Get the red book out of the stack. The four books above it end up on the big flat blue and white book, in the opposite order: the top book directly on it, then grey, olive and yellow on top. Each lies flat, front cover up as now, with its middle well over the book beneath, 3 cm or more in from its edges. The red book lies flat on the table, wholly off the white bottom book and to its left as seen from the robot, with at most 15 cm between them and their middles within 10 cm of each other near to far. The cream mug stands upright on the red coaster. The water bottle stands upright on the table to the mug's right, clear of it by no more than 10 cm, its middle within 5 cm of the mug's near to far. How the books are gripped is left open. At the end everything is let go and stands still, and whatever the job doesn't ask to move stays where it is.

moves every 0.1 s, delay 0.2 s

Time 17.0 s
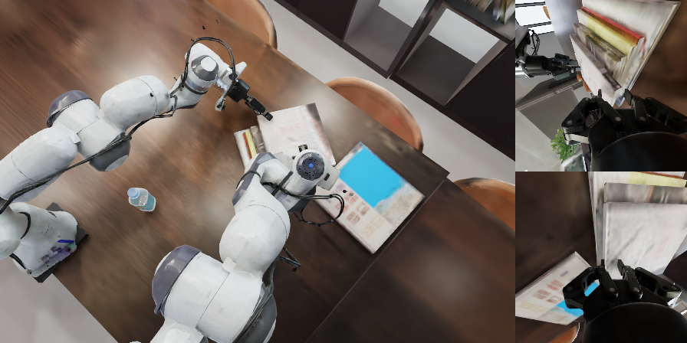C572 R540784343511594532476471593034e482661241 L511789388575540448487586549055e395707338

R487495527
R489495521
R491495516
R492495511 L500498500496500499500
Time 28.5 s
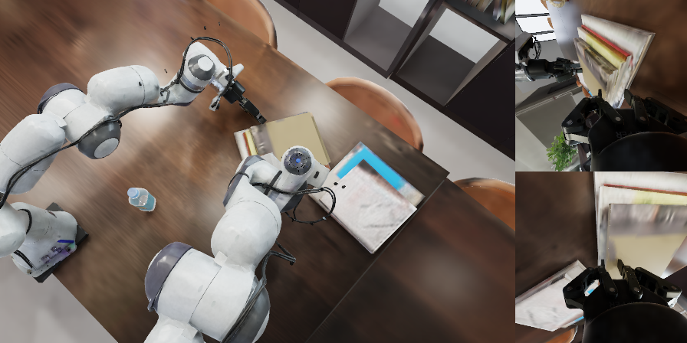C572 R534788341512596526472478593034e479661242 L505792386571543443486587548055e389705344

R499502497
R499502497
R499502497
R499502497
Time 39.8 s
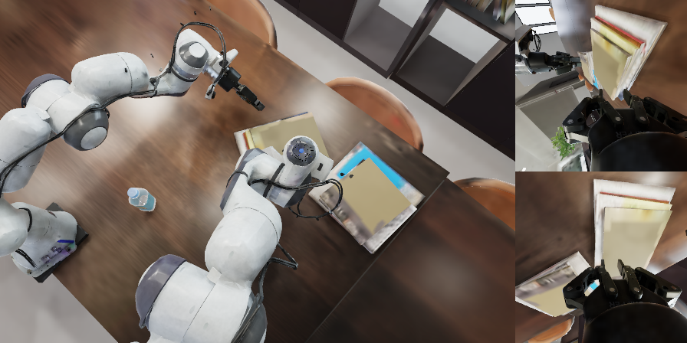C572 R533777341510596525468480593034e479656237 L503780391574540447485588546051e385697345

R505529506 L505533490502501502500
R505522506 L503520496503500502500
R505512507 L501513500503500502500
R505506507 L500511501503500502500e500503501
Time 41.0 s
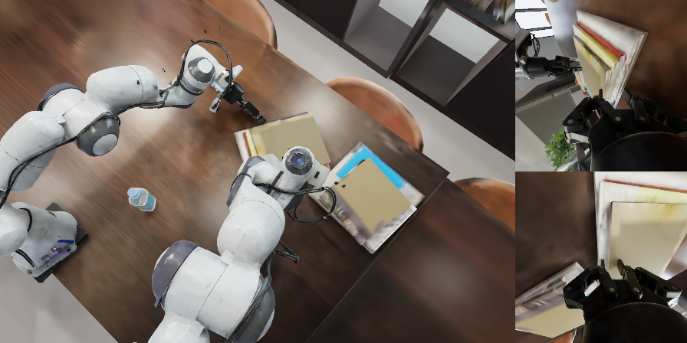C572 R534791342511596526471478593034e482663243 L505795387572542445485587547051e387707346

R500502498
R500502497
R499502497
R499502497
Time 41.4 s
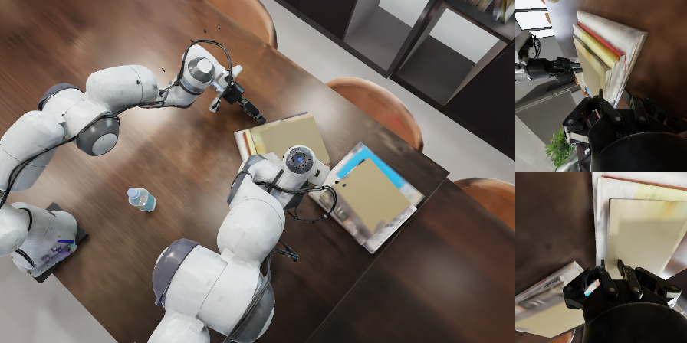C572 R535792343511596526471478593034e482664244 L505795387572542445485587547051e387707346

R499502497
R499502497
R499502497
R499502497
R499500501502500502500
R498498504505500503500
R497496508508500503500
R496495512510500503500
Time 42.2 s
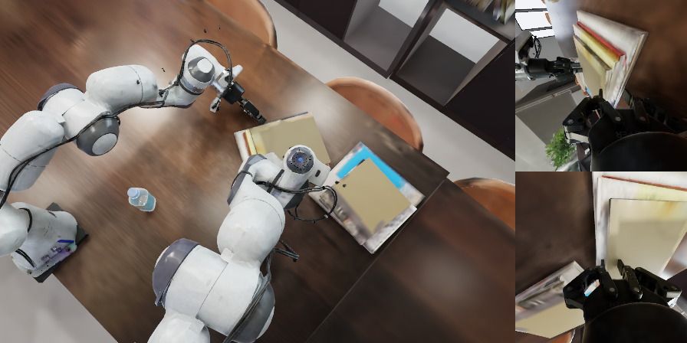C572 R535792343511596526470478593034e482664244 L505795387572542445485587547051e387707346

R495495517509500502500
R494494519507500500500
R493494521505500500500
R492494524504500499500
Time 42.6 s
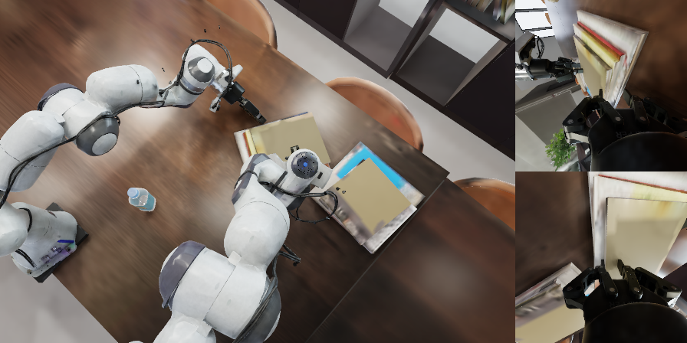C572 R535792345507595531471472592034e484665243 L505794387572542445485587547051e387707346

R491494527504500499500
R490494530504501499500
R491494531503501500500
R492494530503502500500
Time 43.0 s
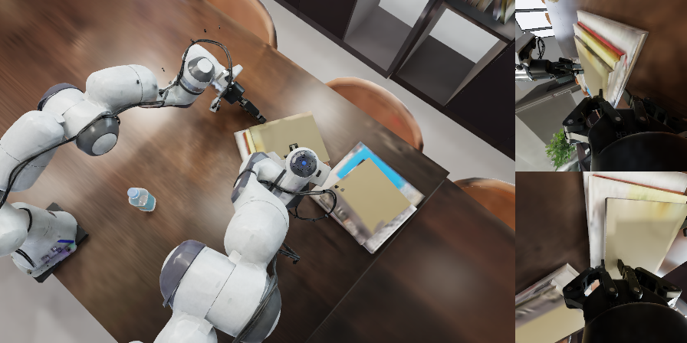C572 R533792347507595532470471591034e484665244 L505794387572542445485587547051e387707346

R493494529503502500500
R494494529503502499500
R494494528502503499500
R494494528502503499500
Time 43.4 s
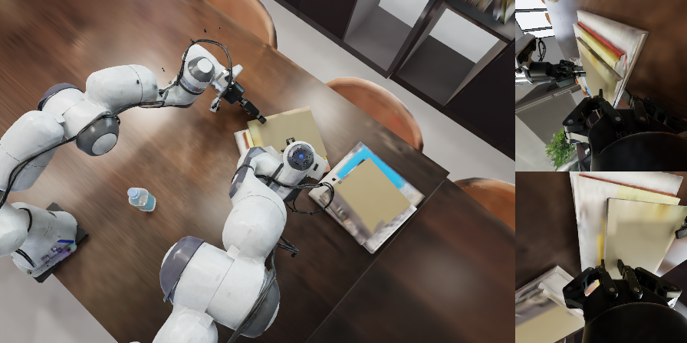C572 R531792352506594533469471591034e484667246 L505794387572542445485587547051e387707346

R495494524502503499500
R497494519502502499500
R499494515502502499500 L500497501497500499500
R500494512502502499500 L500495502494500498500
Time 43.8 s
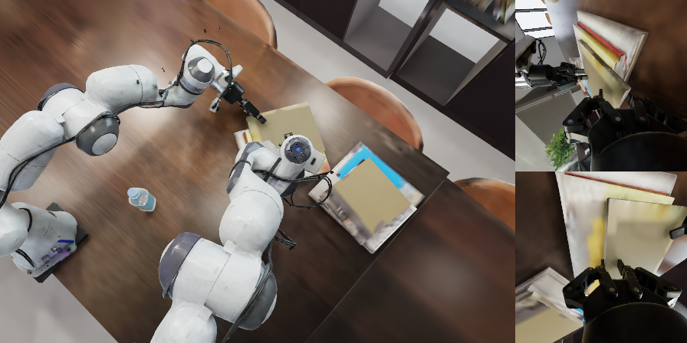C572 R530792356506594533470471591034e483669248 L505795387572542445485587547051e387707346

R500494511502502499500 L500493502490500497500
R500494511502502499500 L500490503486500496500
R502487503502502499500 L501486505487499495486
R504480494 L503483507490499495486
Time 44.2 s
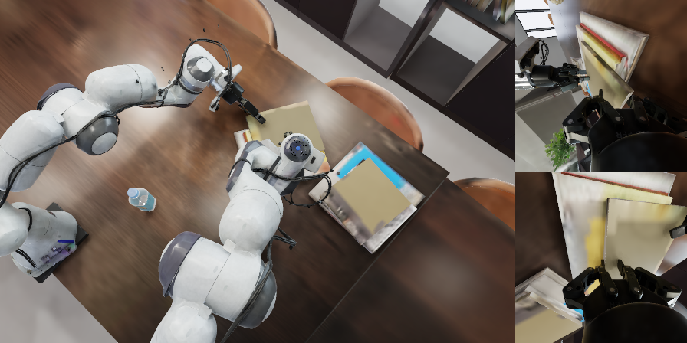C572 R530792357506594533470471591034e483670249 L504794387572541444485588546051e387707347

R507460487 L505475506487499494460
R509439482501499499500 L508464502482499493463
R524427468499494497500 L509464502483499493465
R535421455496488496500 L509468502486499493479
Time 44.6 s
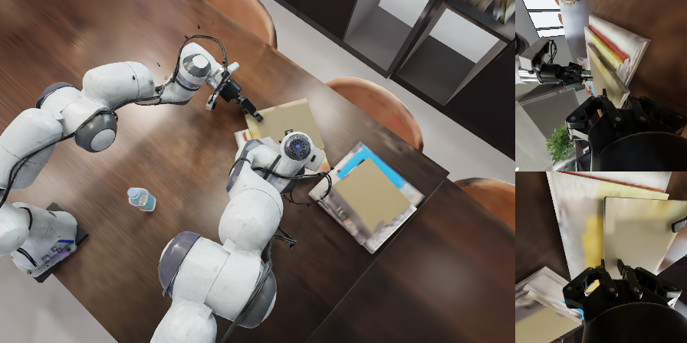C572 R531789359507594534471470591034e482669248 L502790387573534440486592537029e384708349

R546428442493483494500 L508473505491498495484
R554438435491480493500 L507472507495498496487
R556447434490479493500 L507459507495498496488
R555451438490478493500 L507446506495498496488
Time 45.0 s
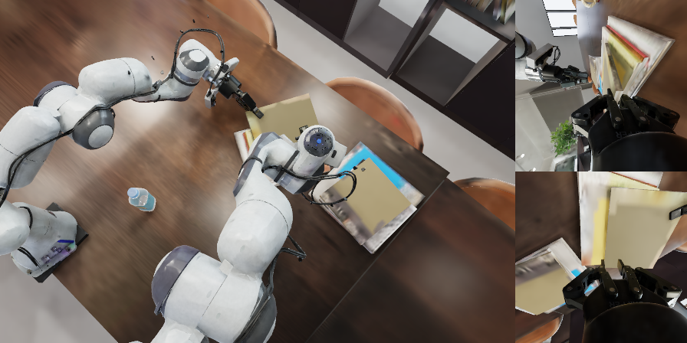C572 R544769351508595531462474589034e483660239 L503783387573526437490596527013e383708350

R555452443491477493500 L506450505495498496490
R555451446491477493500 L504460503495499496490
R555451448491477493500 L502472501495499496490
R555451448491478493500 L501480501495499496490
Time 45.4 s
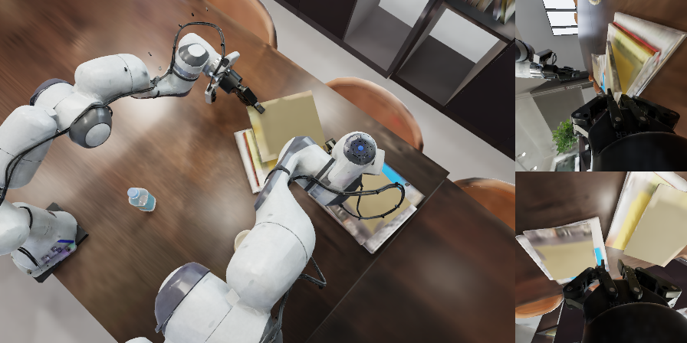C572 R563756334510597524443486581034e486656231 L504775388574526438490596527013e383705350

R548456455493481494500 L501484501495499496490
R540462461494483495500 L502483502495499496490
R524475473495488497500 L503482502495499496490
R511485483497492498500 L503485501496499497490
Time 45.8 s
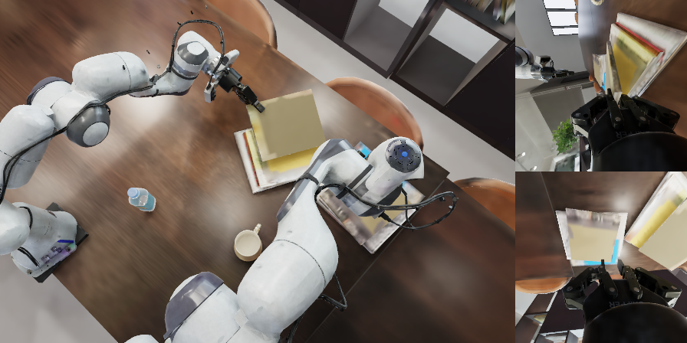C572 R580743321512598518428496569034e489655226 L504773388574525437490596527013e382703350

R502492491498495499500 L503490501498499498490
R499496494498496499500 L502495500
R498497494498497499500
R498497494499497499500
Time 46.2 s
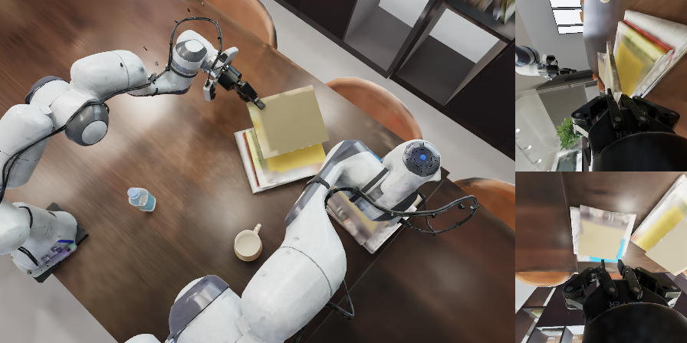C572 R585739317513598517424499565034e490655225 L504769388575521437492597523013e382702350

R498496495 L500502500
R498496496 L500502500
R498496496
R498496496
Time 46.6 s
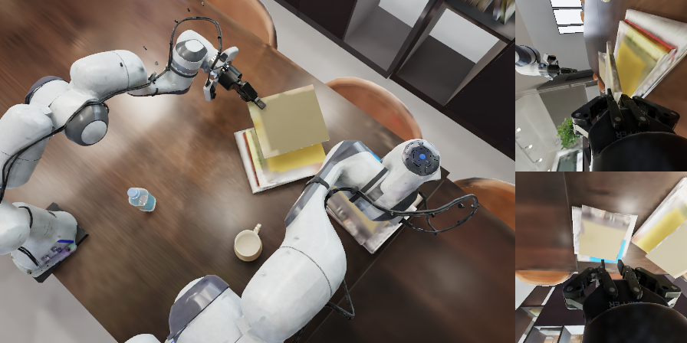C572 R585739317513598516423500563034e490655225 L504769388575520437493597523013e382702350

R498497496
R498498496
R497500497
R497502498
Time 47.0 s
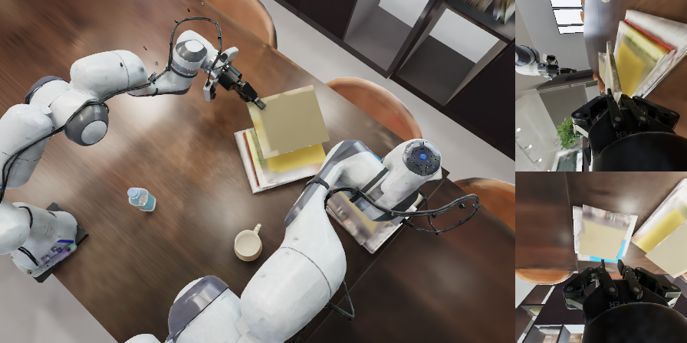C572 R585738316514598516422500563034e490654225 L504769388575520437493597523013e382702350

R497502499
R498501500
hold
hold
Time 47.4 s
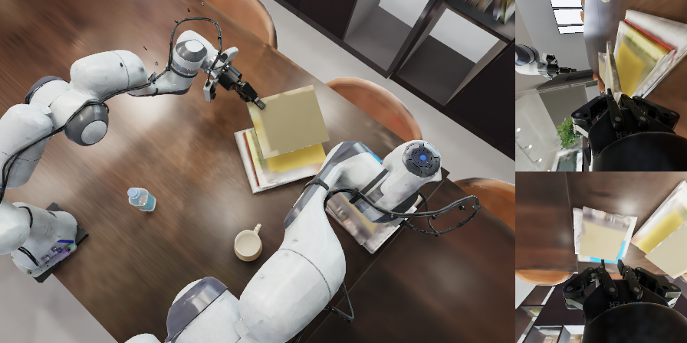C572 R585738316513598516422500563034e490654224 L504769388575520437493597523013e382702350

hold
hold
hold
hold
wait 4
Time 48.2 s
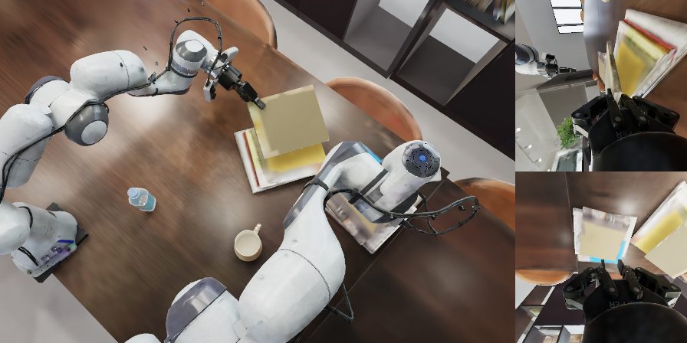C572 R584738316513598516422500563034e489654224 L504769388575521438492597523013e382702350

L510501488500499500490
L521501476500497500490
L537501457500494500490
L549500440501492500490
L554500429502491500490
L554499424502490500490
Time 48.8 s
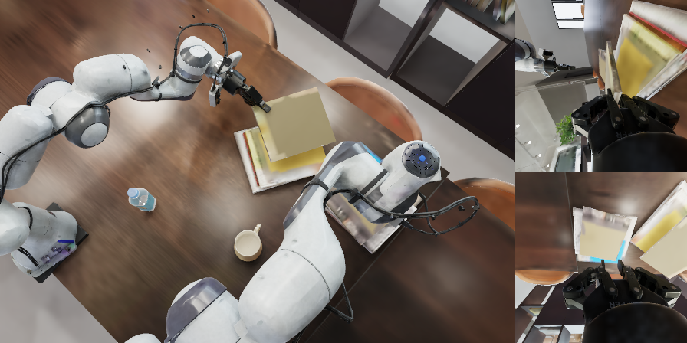C572 R584738316513598516422500563034e489654224 L511770383578520441491597521013e384700347

L551499426502490500490
L548499430503490500490
L547499434503491500490
L548499436503491500490
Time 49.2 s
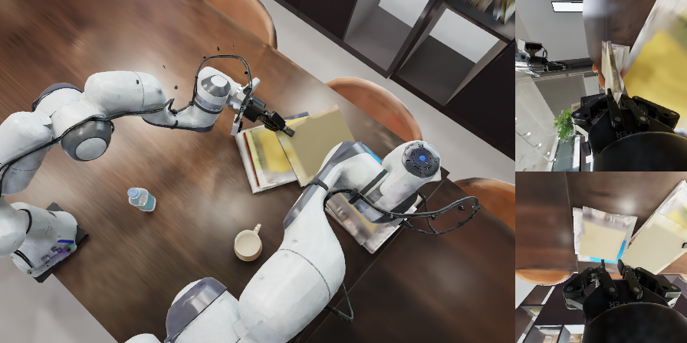C572 R584738316513598516422500563034e489654224 L528770364584519449489598519013e391694339

L551499437503490499490
L554499438504490499490
L558499439504490498490
L562499441504490497490
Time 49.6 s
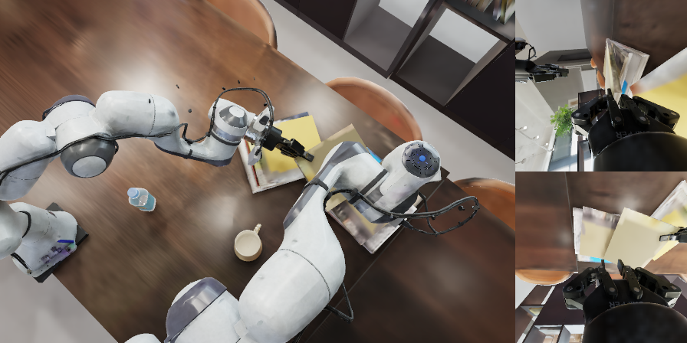C572 R584738316513598516422500563034e489654224 L543771343589521459485597517013e397692329

L559505451503491496490
L554512461503491496490
L539521482506494498514
L526526500509496500500
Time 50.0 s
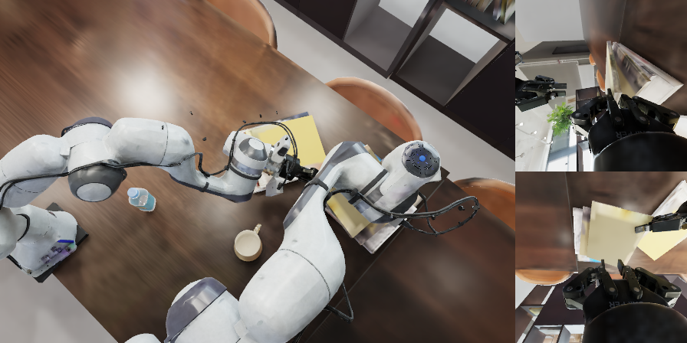C572 R584738316513598516422500563034e489654224 L558770321592523468481597516013e405697316

L517525512517497507534
L511526515525499515525
L505518515524499515524
L500510512520499512512
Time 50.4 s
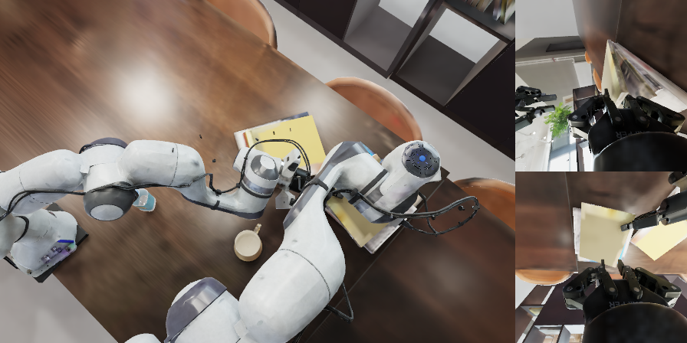C572 R584738316513598516422500563034e489654224 L566778315592530474476594522032e410709307

L493505515514500506500
L486504523509501503500
L480499530507501502500
L475495534506502502500
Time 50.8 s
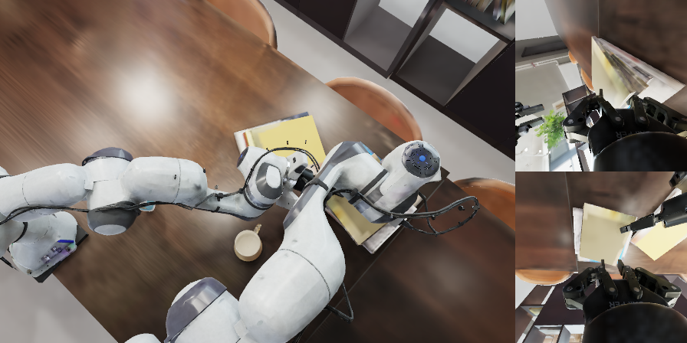C572 R584738316513598516422500563034e489654224 L566781318588543481465587535050e411711301

L468487538505505501500
L461481541504508500500
R488509505501504501500 L448486550503513500500
R475517510502509502500 L435496557502516501500
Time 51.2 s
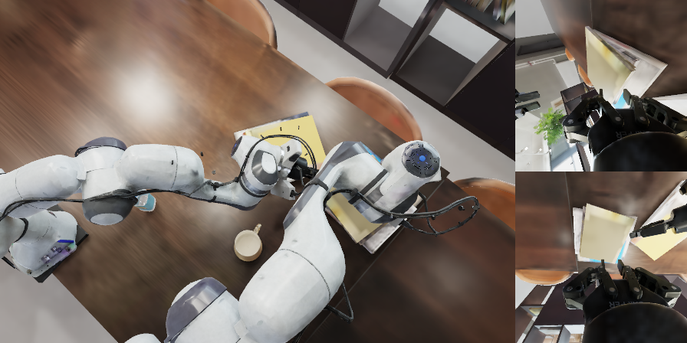C572 R584738316513598516422500563034e489654224 L561779329588544483464586537050e409704307

R454530517504515504500 L425506561502517501500
R437538521504520505500 L421513562502519502500e463466552
R425541523505523506500 L420516560503519502500e465477548
R419541521506525506500 L423515558503519502500
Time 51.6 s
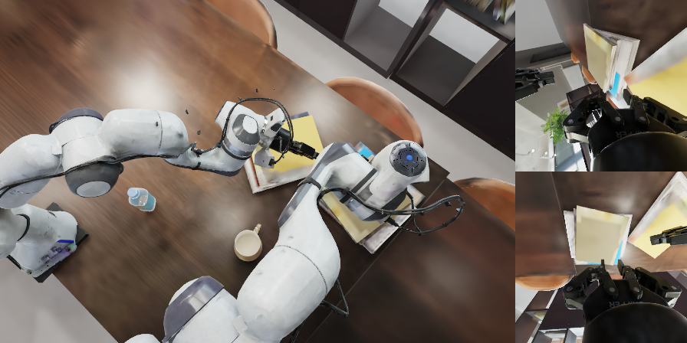C572 R580742319513598518427497569034e489654225 L549774345587542474470587539050e403692318

R419540519506526506500 L426514557503519501500
R421539516506526506500 L428515557503519501500
R428541514506525506500 L430516558503519501500
R435542513505523505500 L432518559504518501500
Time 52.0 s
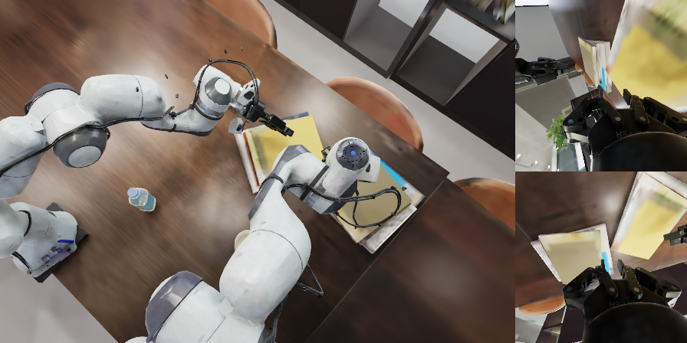C572 R558757329512597520446489584034e483652228 L527775367582540460477588542050e392687333

R452545508504519503500 L446529548504516501500
R468549505503514502500 L460541536504514501500
R487552503501509501500 L480555514504510501500
R500555502500505500500 L495565497504508501500
